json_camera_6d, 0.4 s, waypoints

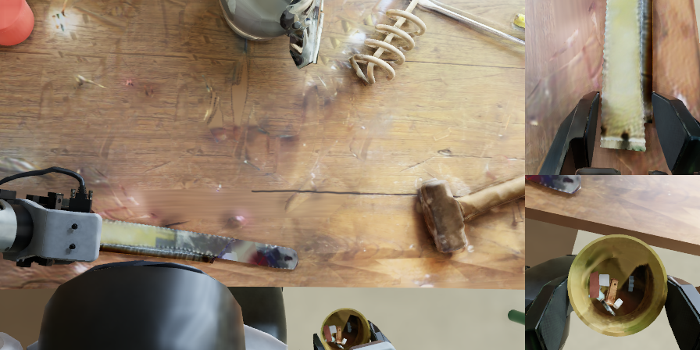R 99 195 845, -25 -65 72, 97 -19 16, 60. L -208 68 817, 44 12 89, -12 99 -8, 39. Camera 853, 15 -5 -99
{"right": {"position": [0.099, 0.195, 0.845], "rotation": [-0.027, -0.736, -0.676, 0.968, -0.187, 0.165], "gripper": 0.060}, "left": {"position": [-0.208, 0.068, 0.817], "rotation": [0.890, 0.069, -0.451, -0.115, 0.990, -0.075], "gripper": 0.039}}

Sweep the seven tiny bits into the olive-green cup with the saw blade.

{"right": {"position": [0.106, 0.184, 0.825], "rotation": [-0.021, -0.739, -0.673, 0.973, -0.171, 0.158], "gripper": 0.046}, "left": {"position": [-0.210, 0.063, 0.817], "rotation": [0.890, 0.062, -0.451, -0.105, 0.992, -0.071], "gripper": 0.036}}
